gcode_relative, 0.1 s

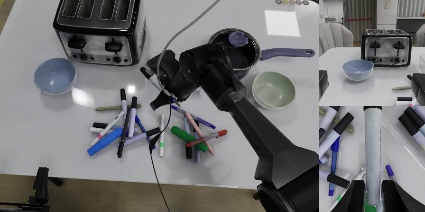R 398 -35 129, 15 23 -96, 65 -76 -8, 15. L 181 284 193, 100 -3 4, -2 -100 -5, 88. Camera 111 -14 692, 42 1 -91, 3 -100 0

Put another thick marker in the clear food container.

T1 G91 G1 X10.7 Y-7.5 Z1.0 A-0.6 B-1.5 C3.7 S0.0
